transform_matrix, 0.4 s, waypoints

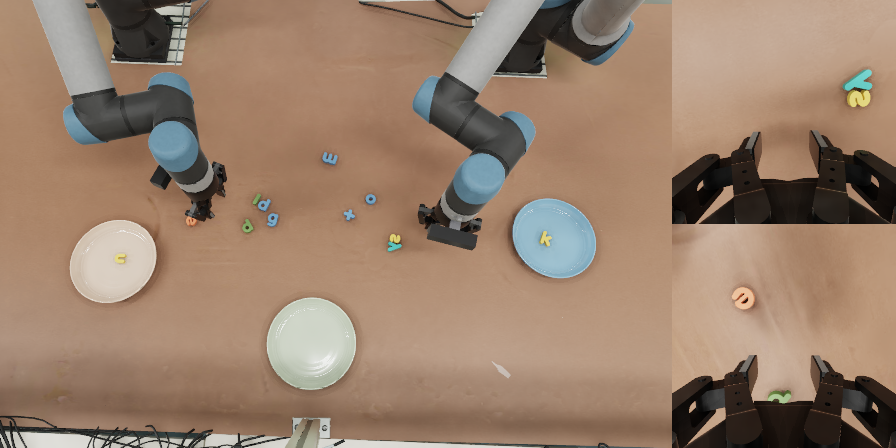R 514 -246 75, -1 0 -100, -94 35 1, 48. L 559 280 79, 0 0 -100, -23 -97 0, 43. Camera 873 43 1032, -31 0 -95, -3 100 1
right matrix: -0.348 -0.937 -0.006 0.514 -0.937 0.348 -0.002 -0.246 0.004 0.005 -1.000 0.075; gripper: 0.048
left matrix: 0.973 -0.229 -0.002 0.559 -0.229 -0.973 0.005 0.280 -0.003 -0.005 -1.000 0.079; gripper: 0.043

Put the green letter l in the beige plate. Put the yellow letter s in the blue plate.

right matrix: -0.417 -0.909 -0.007 0.471 -0.909 0.417 -0.002 -0.168 0.005 0.006 -1.000 0.065
left matrix: 0.979 -0.203 -0.001 0.560 -0.203 -0.979 0.005 0.184 -0.002 -0.005 -1.000 0.064
